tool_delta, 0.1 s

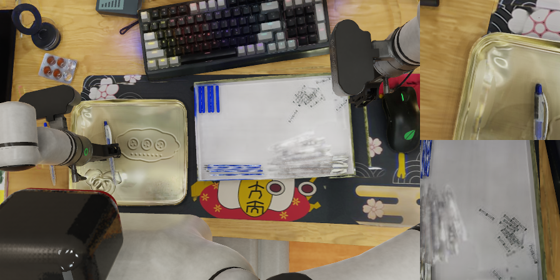R 142 766 168, -19 98 -1, -5 0 100, 60. L -349 834 43, 0 100 0, 98 0 19, 24. Camera 854, -16 98 8, 99 16 0

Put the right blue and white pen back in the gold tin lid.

R489500496499499500501 L501492487500500501501
